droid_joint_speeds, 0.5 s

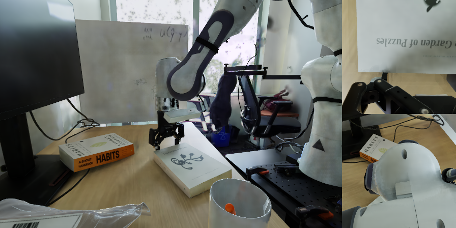R joints -6 22 -18 -128 13 149 33, 492 -225 10, -1 1 -100, 93 37 0, 88. Camera 631 366 309, -24 -94 -24, -97 25 0

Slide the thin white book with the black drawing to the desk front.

[0.04, -0.04, 0.00, -0.07, 0.00, 0.03, 0.05, 0.00]
